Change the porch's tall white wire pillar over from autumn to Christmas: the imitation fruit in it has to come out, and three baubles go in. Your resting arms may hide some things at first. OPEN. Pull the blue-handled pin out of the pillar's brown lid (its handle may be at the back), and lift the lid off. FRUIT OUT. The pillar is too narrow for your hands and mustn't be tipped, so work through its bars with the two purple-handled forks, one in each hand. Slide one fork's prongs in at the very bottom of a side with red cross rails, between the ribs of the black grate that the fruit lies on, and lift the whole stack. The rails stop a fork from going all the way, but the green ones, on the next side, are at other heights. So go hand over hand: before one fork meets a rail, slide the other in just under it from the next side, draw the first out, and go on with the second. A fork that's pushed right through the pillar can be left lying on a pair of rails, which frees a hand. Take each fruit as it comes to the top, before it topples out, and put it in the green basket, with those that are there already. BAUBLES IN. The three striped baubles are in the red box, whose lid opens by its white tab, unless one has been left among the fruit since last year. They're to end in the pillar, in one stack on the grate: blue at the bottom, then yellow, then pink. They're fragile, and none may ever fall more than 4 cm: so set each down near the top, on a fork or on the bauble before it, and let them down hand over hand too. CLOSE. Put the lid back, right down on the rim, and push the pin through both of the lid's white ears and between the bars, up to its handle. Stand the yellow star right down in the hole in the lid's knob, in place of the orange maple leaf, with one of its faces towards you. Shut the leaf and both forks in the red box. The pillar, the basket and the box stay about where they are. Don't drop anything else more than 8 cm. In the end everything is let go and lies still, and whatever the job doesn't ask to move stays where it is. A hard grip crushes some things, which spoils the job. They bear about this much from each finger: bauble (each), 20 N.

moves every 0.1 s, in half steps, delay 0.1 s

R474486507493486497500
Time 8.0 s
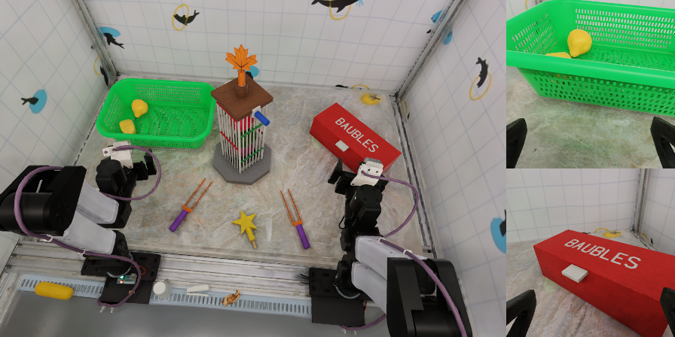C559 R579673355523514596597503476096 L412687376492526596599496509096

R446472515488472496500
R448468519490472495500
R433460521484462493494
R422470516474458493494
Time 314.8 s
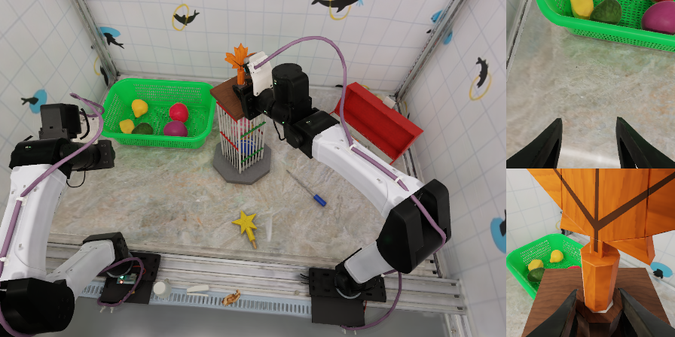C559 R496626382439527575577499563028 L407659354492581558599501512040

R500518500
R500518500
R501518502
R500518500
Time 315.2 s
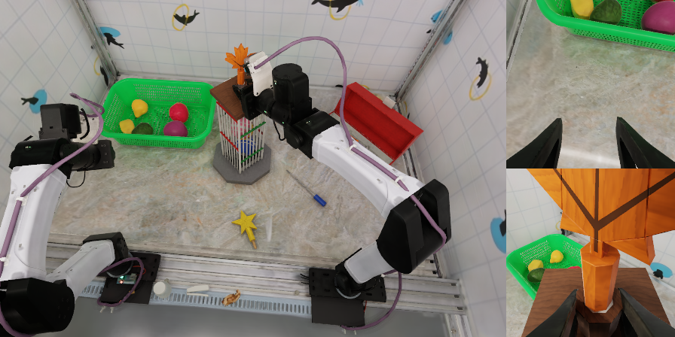C559 R496626382439527575577499563028 L407659354492581558599501512040

R498518501495500496500
R499518503495500496500
R499518503495500496500
R501518502495500496500
R498518501495500496500
R498516501495500496500
R500514500492500495500
R502512499492500495500
R500500500493500497500
R498490501
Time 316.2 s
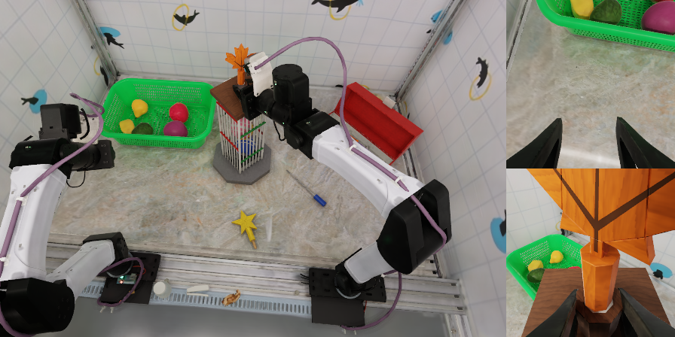C559 R496626382439527575577499563028 L407659354492581558599501512040

R498488501
R497482502
R497484502
R497482502
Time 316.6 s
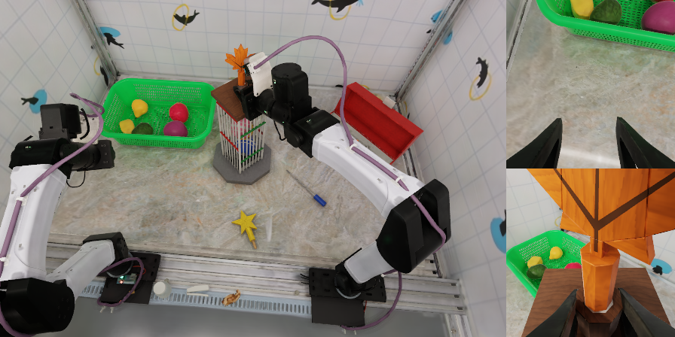C559 R496627382440529574577499563028 L407659354492581558599501512040

R498482501
R498484501
R498484501
R498484501
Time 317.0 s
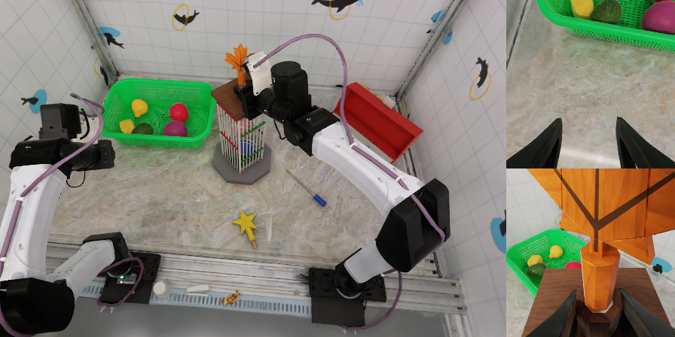C559 R496627382440531574577499563028 L407659354492581558599501512040

R498484501
R498486501
R498486501505500504500
R498486501507500503500
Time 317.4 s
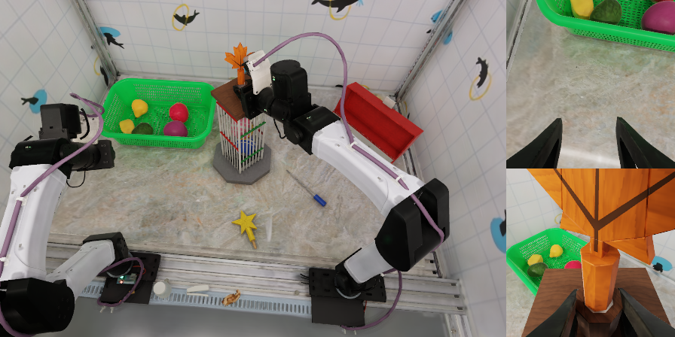C559 R496627382440532574578500563028 L407659354492581558599501512040

R498486501507500503500
R498486501507500503500
R498488501507500503500
R498488501
R500488500
R500492500
R502496499
hold
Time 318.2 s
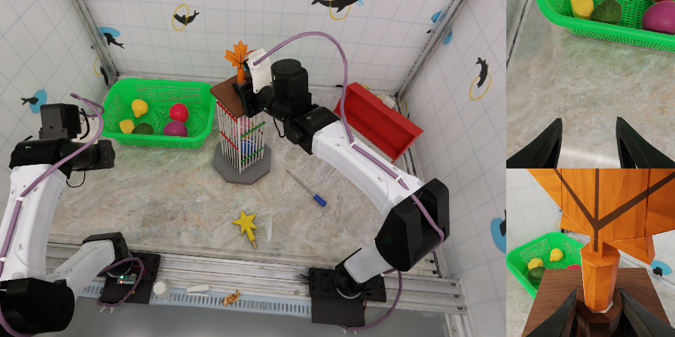C559 R496625383440529574578499563028 L407659354492581558599501512040

R503504498
R503506498
R503506498
R503506498
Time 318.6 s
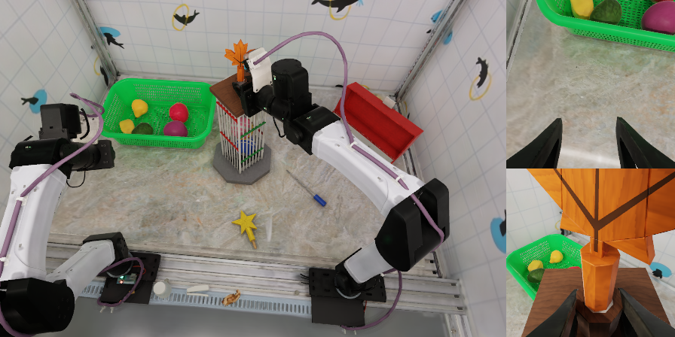C559 R496625383440528575578499563028 L407659354492581558599501512040

R501504497
hold
hold
hold
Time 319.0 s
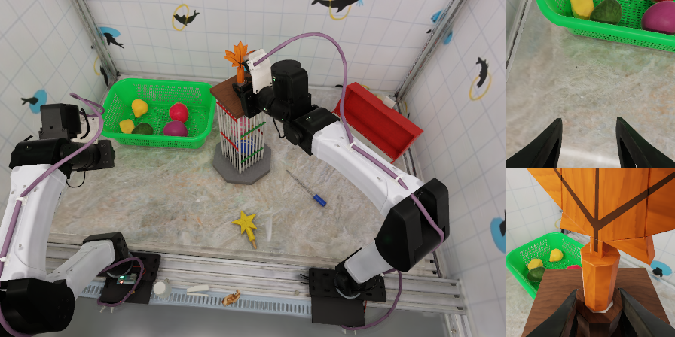C559 R496625383440529574578499563028 L407659354492581558599501512040

hold
hold
hold
hold
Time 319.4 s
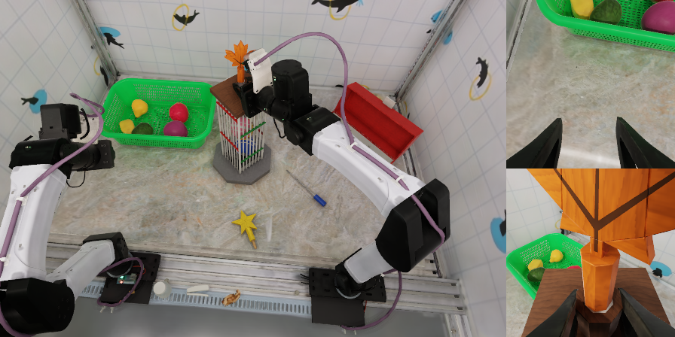C559 R496625382440528575578499563028 L407659354492581558599501512040

R503502498
R505502497
R505502497
hold
R501504502
R501506502
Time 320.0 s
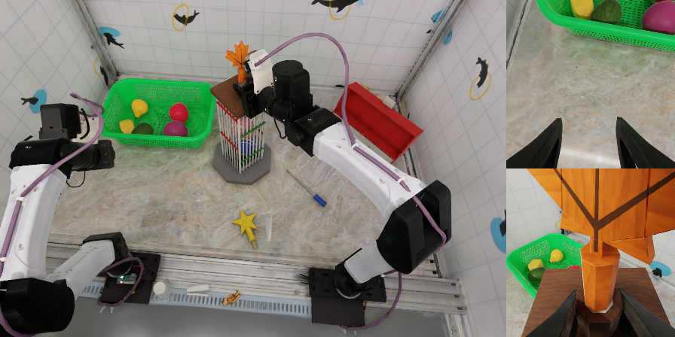C559 R496625382440528575578499563028 L407659354492581558599501512040

R501510502
R501514502
R501516502
R501514502
R501514502
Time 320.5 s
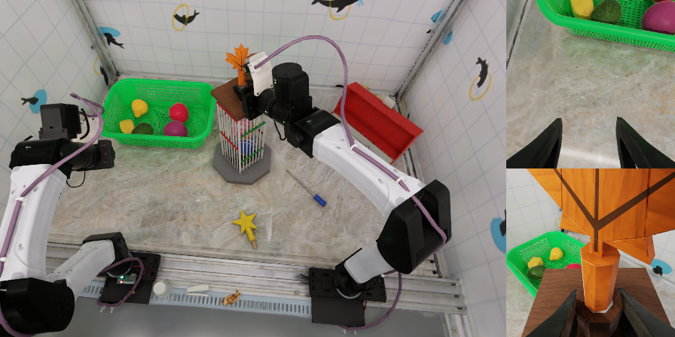C559 R496626382440529574578499563028 L407659354492581558599501512040

R501512502
R501512502
R501510502
R501510502
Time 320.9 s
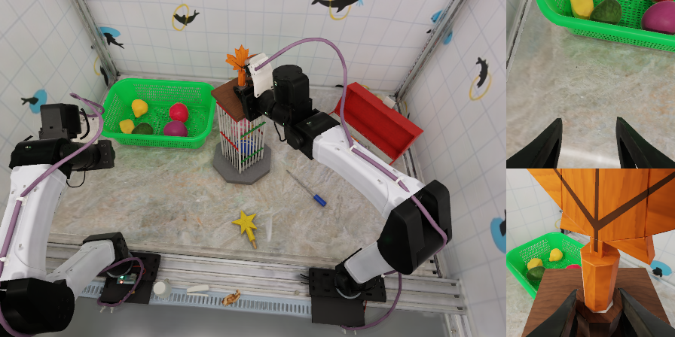C559 R496627382440527575578499563028 L407659354492581558599501512040

R501510502
R501510502
R501510502
R501510502
R500510500
R500510500
R500510500
R500510500
R500510500
R501508502
R501508502496500498523
R500508500496500498523
R500508500496500498514
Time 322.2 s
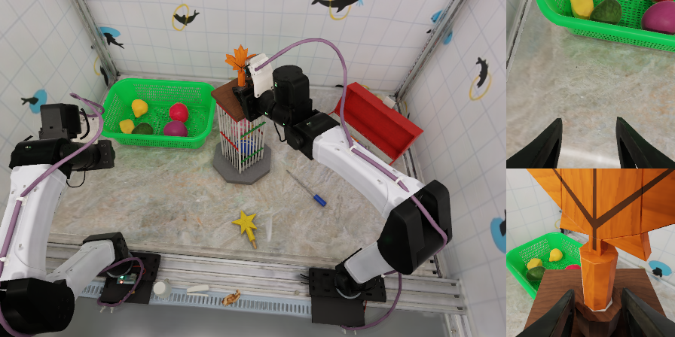C559 R496627382440527575578499563035 L407659354492581558599501512040

R500506500
R498504501
hold
R513498483497500499500
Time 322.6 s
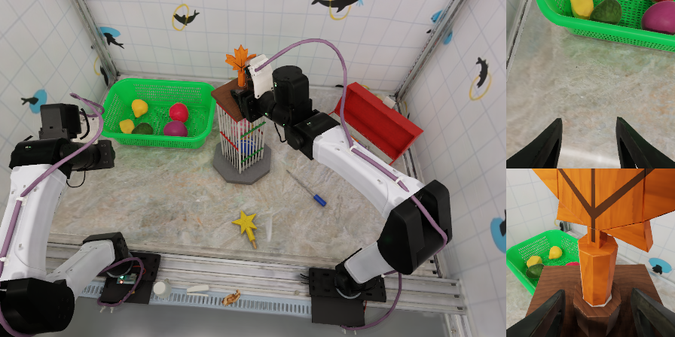C559 R497628382440529574578499563049 L407659354492581558599501512040

R528494466496500498500
R541482453497504499500
R550472445500508500500
R545460448504514502500
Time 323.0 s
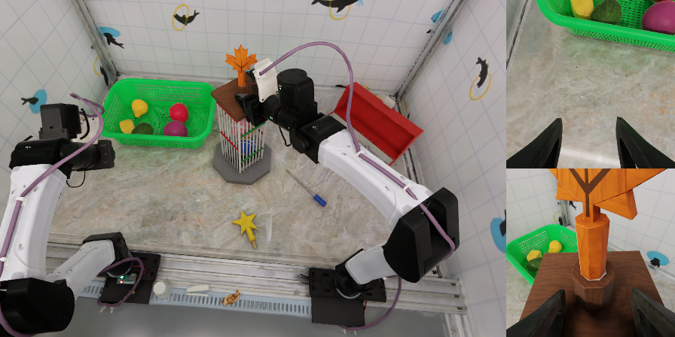C559 R500628378441532574578499562049 L407659354492581558599501512040

R540460454507522503500
R530468462505526504500
R524476466504528502500
R526476470504532502494
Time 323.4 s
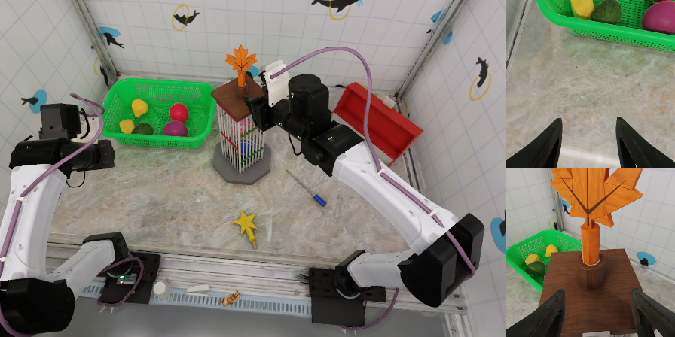C559 R505623371445529578582498558049 L407659354492581558599501512040

R531474471507536503494
R536466468510542505493
R543458466513550509500
R535458469517556513500
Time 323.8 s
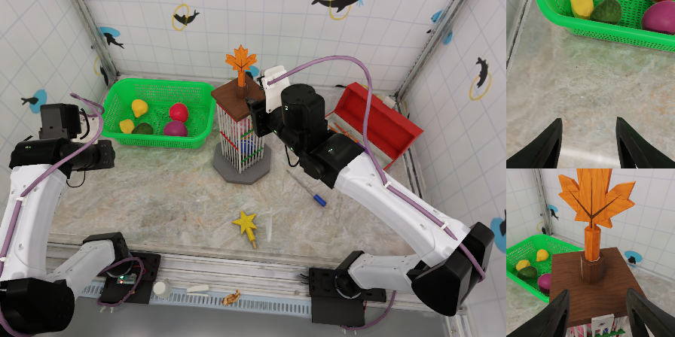C559 R506619365456526586589497546041 L407659354492581558599501512040

R529462470518562514500
R517472485517562513500
R507472503520564513500
R496480517516552511500
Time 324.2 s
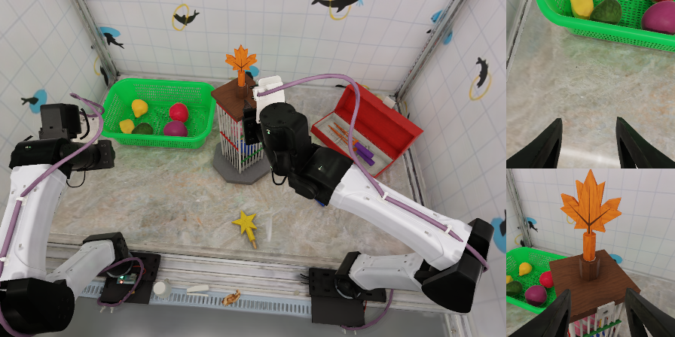C559 R504617359476520595596495526041 L407659354492581558599501512040

R492474514515538512500
R495458508514526515500
R496452505513518518500
R490458504512512516500
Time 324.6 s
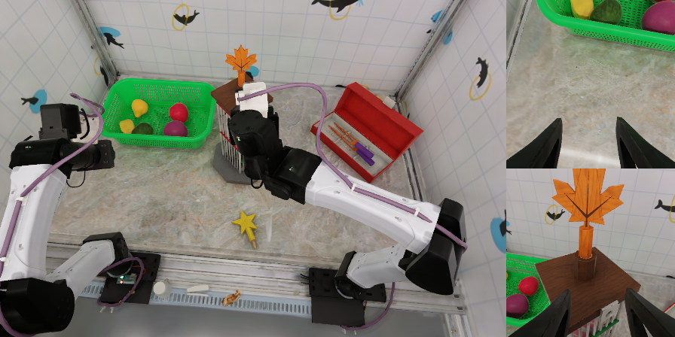C559 R501619361491517598599492511041 L407659354492581558599501512040

R487470501510510512500
R482476502509508511500
R481474500506508510500
R487472501507508512500
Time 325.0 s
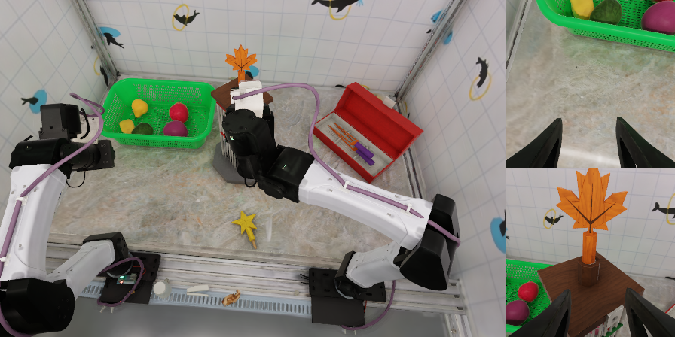C559 R499619362493516598599492508041 L407659354492581558599501512040

R493468500507508512500
R497474499506506510500
R496474498506506510500
R496474498506506510500
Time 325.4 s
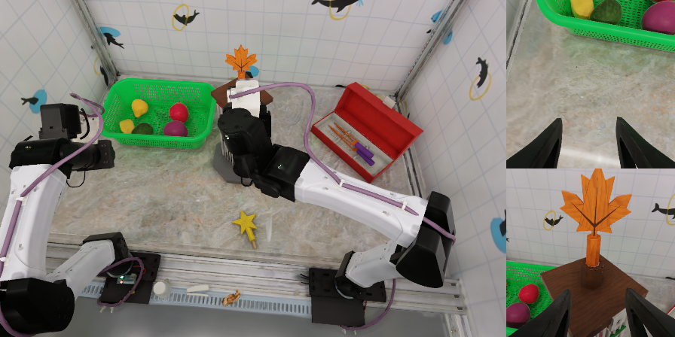C559 R498618362494515599599493507041 L407659354492581558599501512040

R496474498506506510500
R496476498506504510500
R499480498505504508500
R500486500503502505500
R500490500
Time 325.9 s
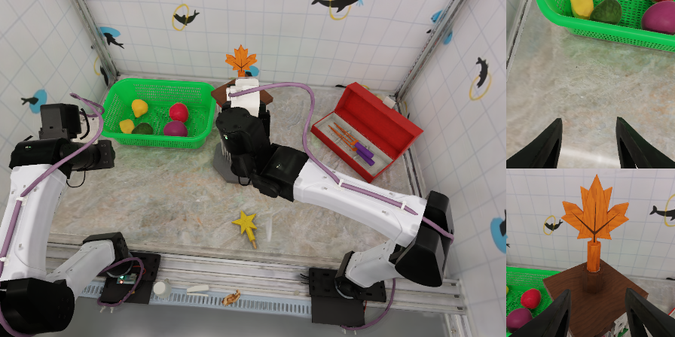C559 R498616362495513599600495506041 L407659354492581558599501512040

R500496500
hold
R497504499
R498504501
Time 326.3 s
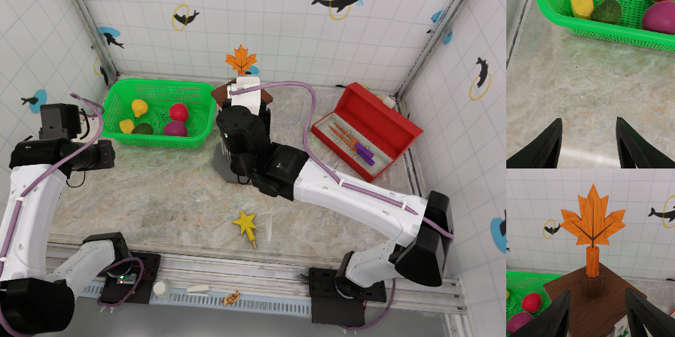C559 R498615362496512599600497505041 L407659354492581558599501512040

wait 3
R491504527501496502500
R481506552502492503500
R480512574501492502500
R487512584502492499500
R491506572502492499500
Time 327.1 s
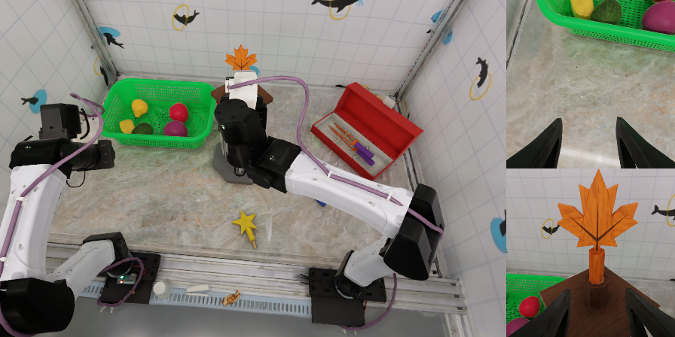C559 R497618370497513599600497504041 L407659354492581558599501512040

R492500562502492499500
R491492550503492501500
R492490548503494501500
R494492532
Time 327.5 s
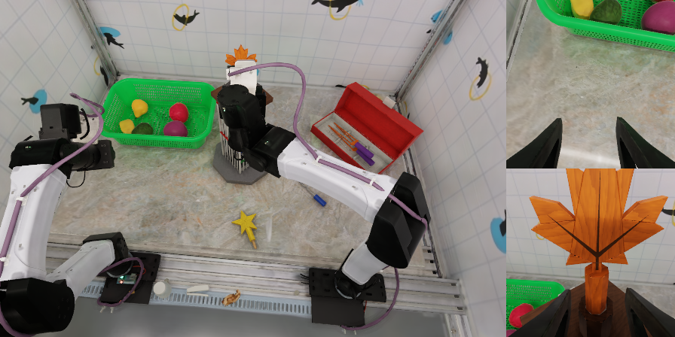C559 R497620380497513599600497503041 L407659354492581558599501512040

R497494518502496499500
R497494507502496499494
R496494505502496499494
R497494507502496499488
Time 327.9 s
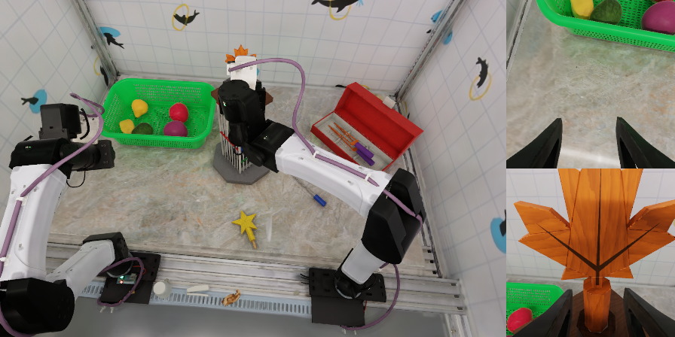C559 R497620382497513599600498503036 L407659354492581558599501512040

R497494507502496499488
R497494507501496497488
R499496506499496498488
R498496504500496500488
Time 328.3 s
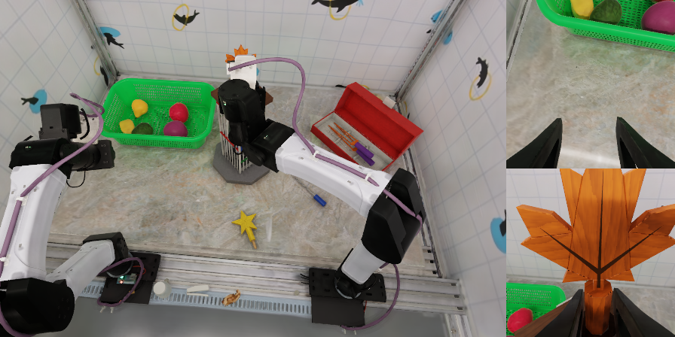C559 R497619382497512599600497504019 L407659354492581558599501512040

R498500501499498498491
R498502501499498498492
R500502500499500498495
R500502500500500500495
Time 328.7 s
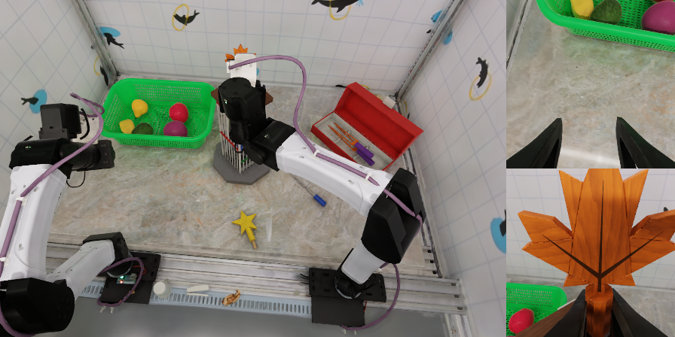C559 R497619383495512599600497505015 L407659354492581558599501512040

R502496499498500497504
R503490498494500494500
R501476497493500493500
R502470496492498491500
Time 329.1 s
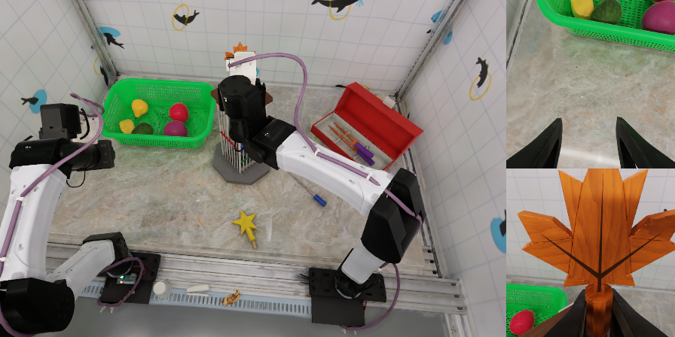C559 R496617383495512599600497505015 L407659354492581558599501512040

R508474497485496488500
R515480498482494486500
R535496499474490481500
R549514500468486480500
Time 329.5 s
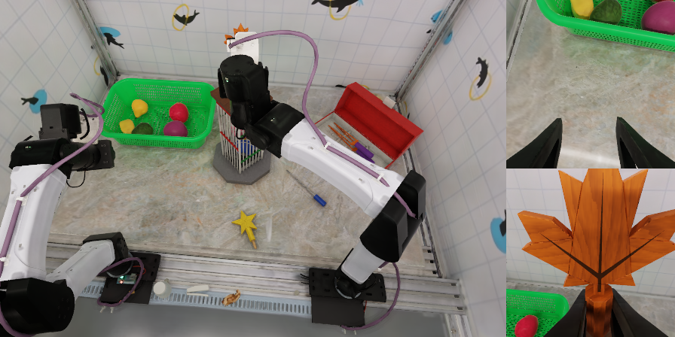C559 R497607383493514599600497507015 L407659354492581558599501512040

R567538498461482480500
R580542492458482482500
R579532483461482487500
R579524479466482491500
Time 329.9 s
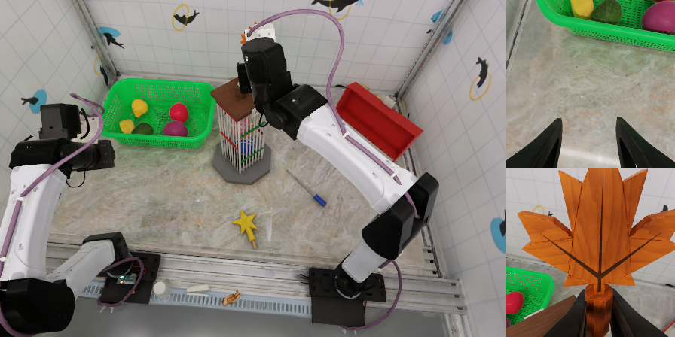C559 R508612388491531594599490513015 L407659354492581558599501512040

R576526478468482494500
R570530480471484495500
R567540482471486495500
R560544483471484495500
